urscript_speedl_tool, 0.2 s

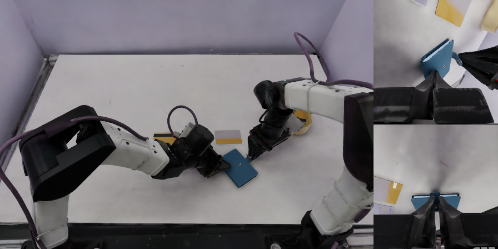R 204 673 385, 1 100 -2, 53 -2 -85, 5. L 116 681 356, 62 66 43, 54 -75 38, 0. Camera 705, 0 80 59, 100 0 0

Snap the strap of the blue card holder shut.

speedl(in_tool([-0.066, -0.007, 0.000, 0.05, 0.02, 0.00]), a=5) # right
rq_move(245) # right
speedl(in_tool([-0.002, 0.001, 0.000, 0.00, 0.00, 0.00]), a=5) # left
rq_move(255) # left
